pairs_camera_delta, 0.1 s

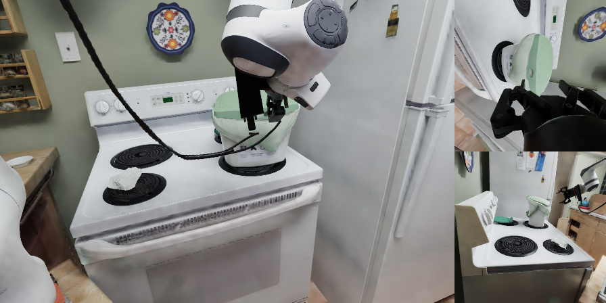R 104 -143 668, -8 7 99, -11 -99 7, 87. Camera 396, -6 -91 -40

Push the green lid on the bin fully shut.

position x=+4 y=-5 z=+3 rotation rx=-0.1 ry=-0.3 rz=-0.3
